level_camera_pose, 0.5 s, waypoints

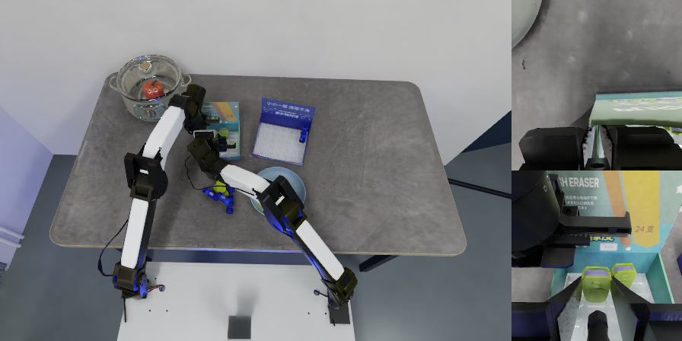R -138 909 627, -2 41 91, 100 -1 3, 31. L -195 923 670, 0 94 34, 100 -1 2, 2. Camera 981, 2 88 47, 100 -2 0
R466727407498541591600499503031 L451731418500594534600499502002

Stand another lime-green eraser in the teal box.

R466727407498541591600499503019 L451731418500594534600499502000
